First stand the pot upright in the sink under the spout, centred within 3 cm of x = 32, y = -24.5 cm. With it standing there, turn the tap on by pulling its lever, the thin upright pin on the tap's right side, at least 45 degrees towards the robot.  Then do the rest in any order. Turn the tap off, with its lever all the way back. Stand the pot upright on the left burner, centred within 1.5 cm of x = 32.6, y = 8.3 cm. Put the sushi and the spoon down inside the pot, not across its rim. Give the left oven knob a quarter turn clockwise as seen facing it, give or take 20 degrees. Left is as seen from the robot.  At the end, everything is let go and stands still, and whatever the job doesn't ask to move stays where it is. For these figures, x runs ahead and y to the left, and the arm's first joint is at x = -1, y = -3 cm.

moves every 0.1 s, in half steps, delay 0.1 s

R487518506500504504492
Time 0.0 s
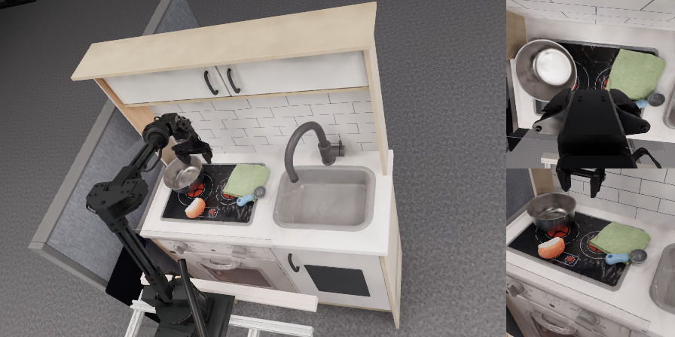C549 R399696422497600507401496514050

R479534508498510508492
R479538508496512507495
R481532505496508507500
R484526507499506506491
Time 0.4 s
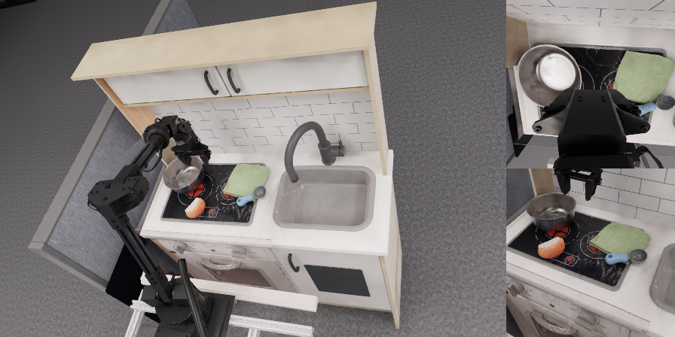C549 R396700424495600507402493519043

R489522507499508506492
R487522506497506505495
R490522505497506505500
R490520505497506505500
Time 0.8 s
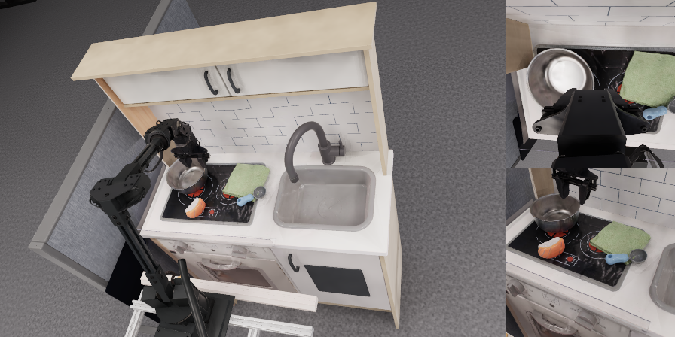C549 R394703425493600506403492521036

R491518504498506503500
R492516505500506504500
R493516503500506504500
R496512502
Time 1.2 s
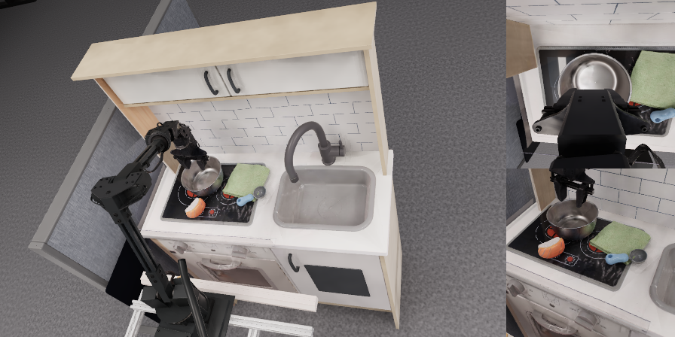C549 R392705426492599507403490523036

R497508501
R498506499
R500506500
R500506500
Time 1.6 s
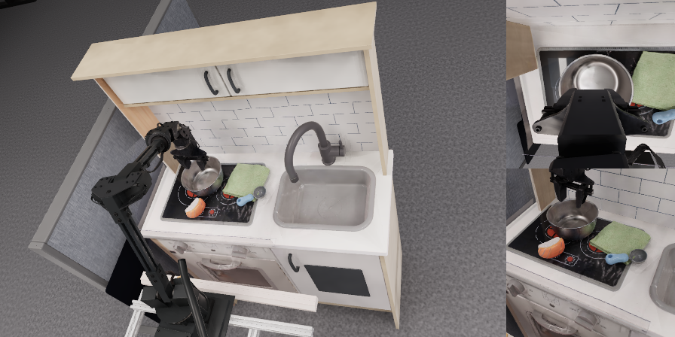C549 R392705426491599507403490524036

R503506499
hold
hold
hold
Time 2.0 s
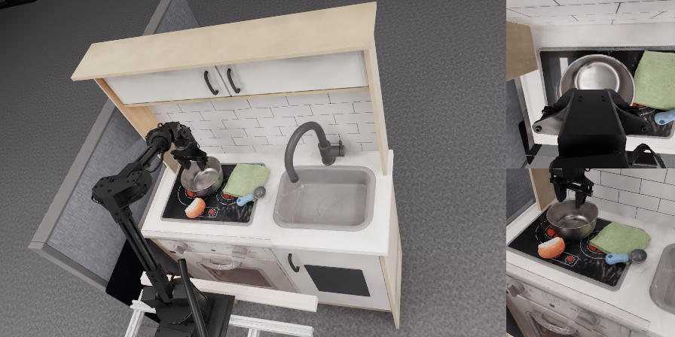C549 R392706426490599507404489524036

R529494492499498502500
R554490481497496501500
R562488479498498499500
R568494476498498499500
R567500475498494499500
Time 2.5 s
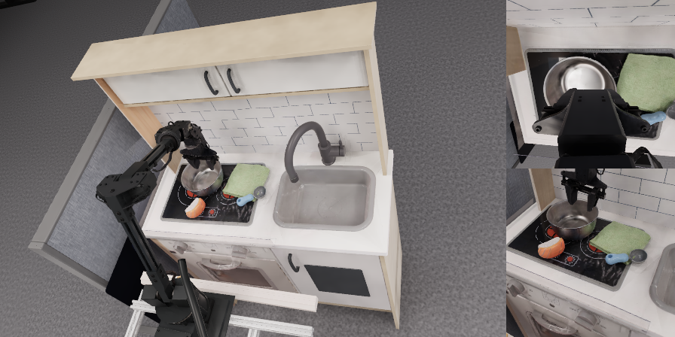C549 R401706424490599506403489521036

R548498482
R521516489
R503528495
R499532497
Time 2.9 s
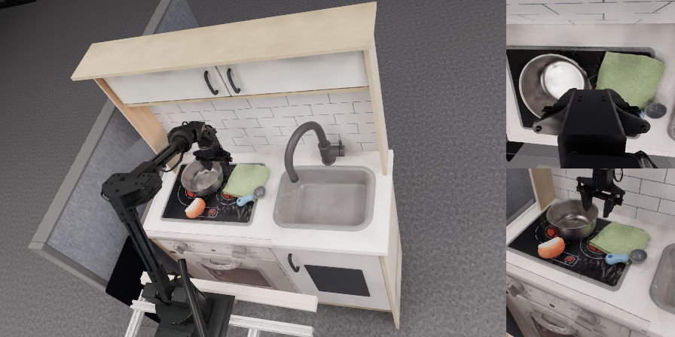C549 R407708422491599506403490522036

R498524499
R496524495
R495520497
R497516498
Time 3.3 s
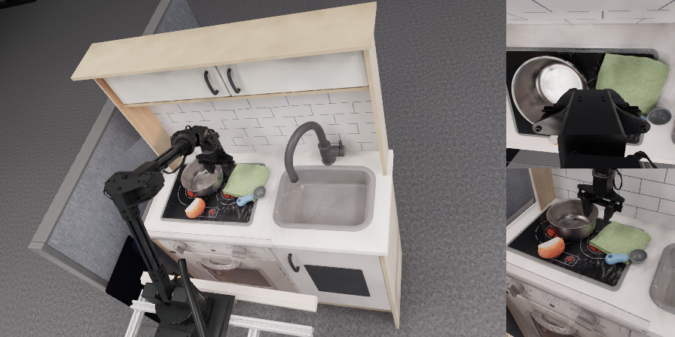C549 R408712423491599507403490522036

R495518497
R492518498
R492516498497496501500
R494512499
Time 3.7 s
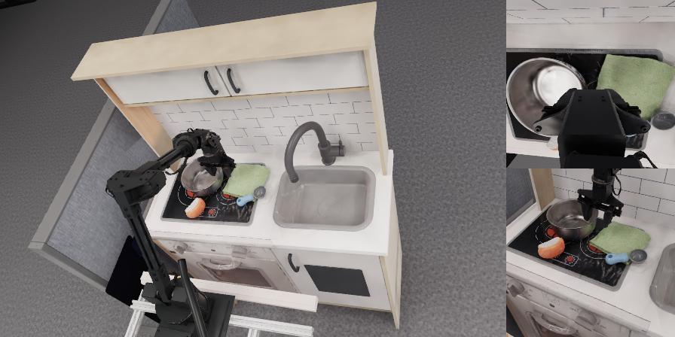C549 R407715423491599506403490522036

R497508498
R497504498
R497502498
hold
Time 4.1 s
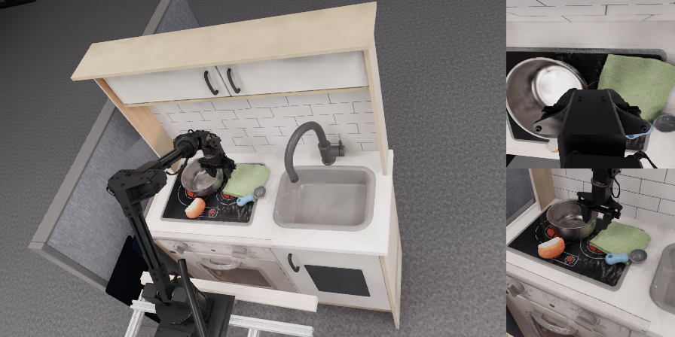C549 R407715423491599506403490522036

hold
R497502498
hold
hold
hold
